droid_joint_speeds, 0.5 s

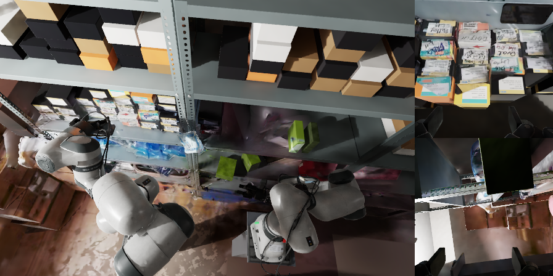R joints -70 93 18 -116 35 124 -83, 256 -180 99, 19 98 -2, -14 1 -99, 89. L joints 50 -58 -1 -168 -67 134 -92, 348 522 685, 85 0 -52, 0 100 0, 89. Camera -181 19 1520, 49 2 -87, 7 -100 2

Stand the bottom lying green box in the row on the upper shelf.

[0.31, 0.08, -0.10, 0.15, 0.72, -0.20, -0.47, 0.00, 0.00, 0.00, 0.00, 0.00, 0.00, 0.00, 0.00, 0.00]
